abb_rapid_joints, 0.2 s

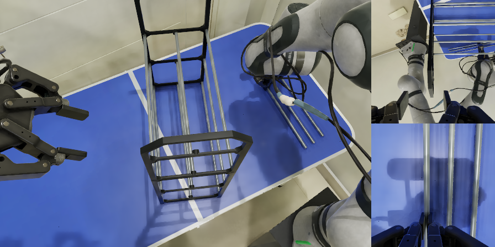R joints -7 24 -14 -136 16 158 -26, 456 -500 15, 0 1 -100, -16 -99 -1, 8. L joints 8 -19 -8 -111 -48 71 -70, 350 81 549, -36 -66 -66, 88 -47 -1, 57. Camera 143 47 918, 35 -23 -91, -55 -84 0
T_ROB_R: MoveAbsJ [-7.5,24.1,-13.9,-136.0,15.8,157.9,-26.3], vmax, fine, tool0;
T_ROB_R: g_MoveTo 8.1;
T_ROB_L: MoveAbsJ [7.8,-18.5,-8.5,-110.9,-47.6,70.7,-69.5], vmax, fine, tool0;
T_ROB_L: g_MoveTo 56.8;

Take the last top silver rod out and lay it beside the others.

T_ROB_R: MoveAbsJ [-7.6,23.7,-13.5,-136.6,16.1,158.4,-26.5], vmax, fine, tool0;
T_ROB_R: g_MoveTo 0.5;
T_ROB_L: g_MoveTo 56.0;
